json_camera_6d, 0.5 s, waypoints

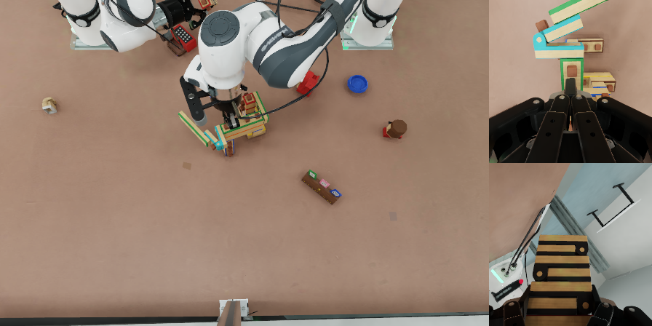R -126 -536 1052, 70 -57 43, -44 -82 -36, 64. L -45 -119 892, -1 32 95, -35 -89 30, 1. Camera 1050, 2 -32 -95
{"right": {"position": [-0.126, -0.536, 1.052], "rotation": [-0.561, -0.066, 0.825, -0.438, -0.822, -0.363], "gripper": 0.064}, "left": {"position": [-0.045, -0.119, 0.892], "rotation": [-0.937, 0.328, -0.120, -0.349, -0.889, 0.298], "gripper": 0.001}}

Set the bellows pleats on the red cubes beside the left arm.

{"right": {"position": [-0.080, -0.414, 1.015], "rotation": [-0.266, -0.640, 0.721, -0.043, -0.740, -0.672], "gripper": 0.023}, "left": {"position": [-0.045, -0.119, 0.892], "rotation": [-0.937, 0.329, -0.120, -0.350, -0.888, 0.299], "gripper": 0.000}}
